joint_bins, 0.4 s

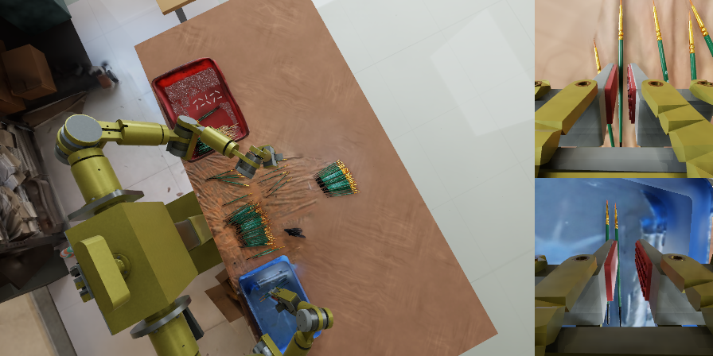R joints -68 59 -120 115 71 -126 48, 257 -406 69, -45 14 -88, -10 97 21, 16. L joints -130 -101 149 -72 -20 92 -42, 545 118 18, 21 -5 -98, -30 -96 -1, 9. Camera 426 -26 1287, 4 7 -100, 89 -46 0

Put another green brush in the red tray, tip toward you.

131 124 126 129 133 130 130 55 128 128 128 128 128 128 128 26
